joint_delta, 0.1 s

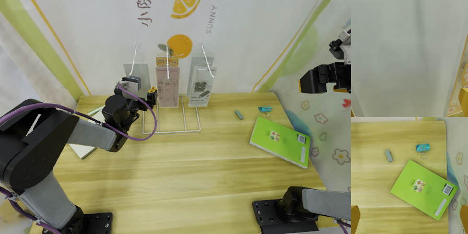R joints -13 77 98 -84 -5 -10, 273 -379 313, 46 -1 -89, -3 -100 0, 93. L joints -26 108 38 69 -10 0, 443 144 163, 96 -28 -1, -28 -96 -1, 93. Camera -13 54 620, 56 -7 -83, -7 -100 3

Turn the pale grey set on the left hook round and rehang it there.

L500513517503496498500
